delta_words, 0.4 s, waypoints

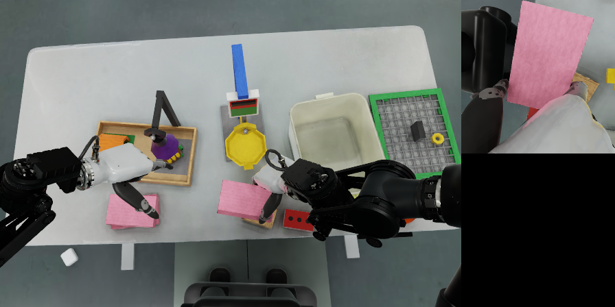R 44 801 129, -16 93 -34, -12 33 94, 76, tips 50 75 228, 58 172 219, 11 109 168, -6 123 161, -22 138 155. L -204 734 141, 35 87 -34, 18 29 94, 91, tips -65 62 229, -74 177 215, -16 105 170, 1 120 164, 17 134 159. Camera 869, -5 96 29, 100 5 0

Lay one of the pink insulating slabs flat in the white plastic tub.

R right 0 tipaway 0 close 18t501500500i500500500l500500500 L left 15 down 2 near 1 tipnear 1 open 3t500500500m500500500
